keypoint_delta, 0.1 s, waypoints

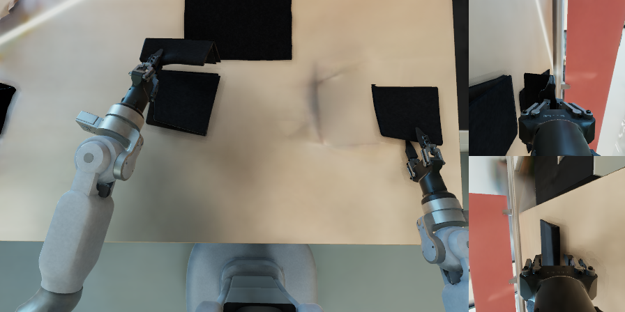R 446 798 146, -1 42 91, -4 91 -42, 49. L -198 689 329, 27 33 90, 3 -94 34, 13. Camera 826, -3 99 12, 100 3 0

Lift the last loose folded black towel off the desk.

R502502516501496501501504497 L500500500500511496501487504
